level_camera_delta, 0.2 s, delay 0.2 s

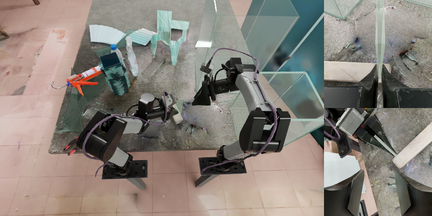R 135 651 420, -90 43 8, 29 47 83, 53. L 55 772 427, 89 27 36, 38 -2 -92, 5. Camera 868, -2 87 50, 100 2 0

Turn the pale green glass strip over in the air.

R479503493532476506501 L489477476499532493495
